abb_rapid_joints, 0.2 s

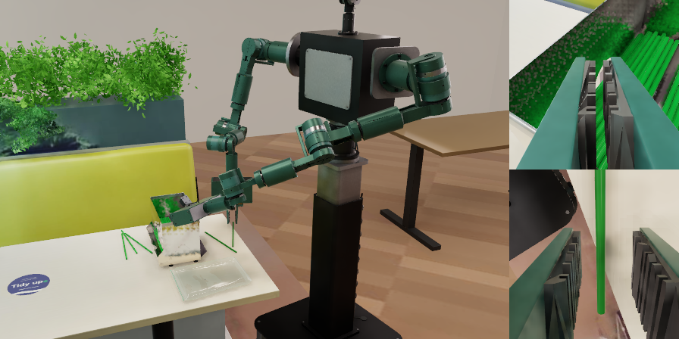R joints -78 84 63 -91 11 98 -16, 333 -190 43, 0 0 -100, 85 -52 0, 23. L joints 19 105 -131 5 -29 33 91, 610 -82 169, 30 -85 -44, -94 -34 0, 5. Torso joints 124. Base. Camera 1219 1362 896, -50 -79 -34, -84 54 0
T_ROB_R: MoveAbsJ [-77.9,84.2,62.5,-90.7,11.2,98.2,-15.6], vmax, fine, tool0;
T_ROB_R: g_MoveTo 22.7;
T_ROB_L: MoveAbsJ [18.6,104.9,-131.0,4.6,-29.4,33.2,90.7], vmax, fine, tool0;
T_ROB_L: g_MoveTo 4.6;
Set_torso [124.4];
Set_base [0.0,0.0,0.0];

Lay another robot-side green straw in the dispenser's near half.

T_ROB_R: MoveAbsJ [-78.4,84.4,62.3,-90.8,10.9,97.7,-15.4], vmax, fine, tool0;
T_ROB_R: g_MoveTo 23.3;
T_ROB_L: g_MoveTo 3.4;
Set_base [-0.1,0.0,0.0];
